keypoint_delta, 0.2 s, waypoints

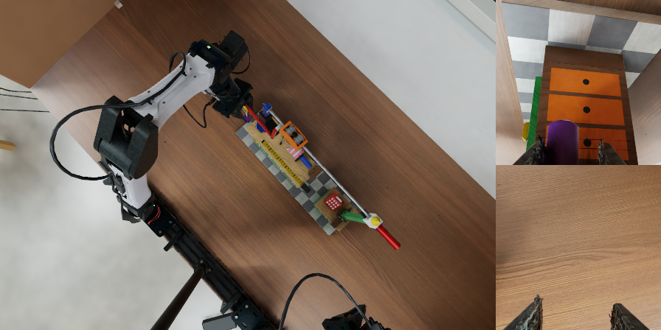R 251 684 -261, 68 63 39, 50 0 -87, 35. L -8 805 227, 45 83 -34, 62 -1 79, 27. Camera 911, -1 99 11, 100 1 0

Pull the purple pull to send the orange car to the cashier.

R500500500502500496498500504 L498506497496501493501499500
